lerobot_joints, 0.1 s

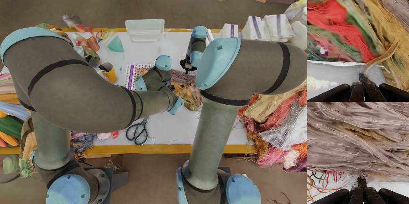R joints 83 -49 91 -132 -91 16, 678 -227 26, 0 0 -100, 36 93 0, 0. L joints 44 -57 108 -145 -93 122, 493 -65 23, 0 -9 -100, 22 -97 9, 0. Camera 78 7 813, 42 0 -91, 0 -100 0
{"right_j1.pos": 83.1, "right_j2.pos": -49.4, "right_j3.pos": 91.2, "right_j4.pos": -132.5, "right_j5.pos": -90.9, "right_j6.pos": 15.5, "right_grip.pos": 0, "left_j1.pos": 43.7, "left_j2.pos": -57.4, "left_j3.pos": 108.3, "left_j4.pos": -145.0, "left_j5.pos": -93.5, "left_j6.pos": 121.9, "left_grip.pos": 0}

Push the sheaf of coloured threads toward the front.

{"right_j1.pos": 82.4, "right_j2.pos": -53.9, "right_j3.pos": 100.0, "right_j4.pos": -136.7, "right_j5.pos": -90.9, "right_j6.pos": 19.4, "right_grip.pos": 0, "left_j1.pos": 41.4, "left_j2.pos": -60.0, "left_j3.pos": 112.0, "left_j4.pos": -143.5, "left_j5.pos": -91.8, "left_j6.pos": 124.3, "left_grip.pos": 0}
